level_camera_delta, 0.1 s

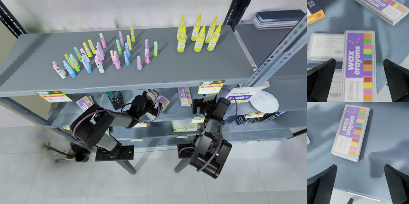R 274 790 475, -26 38 89, 96 1 28, 86. L 14 795 476, 64 34 69, 73 0 -68, 86. Camera 880, 0 85 52, 100 1 0

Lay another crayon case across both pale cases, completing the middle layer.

R500500500500500500501 L456497484490490505501
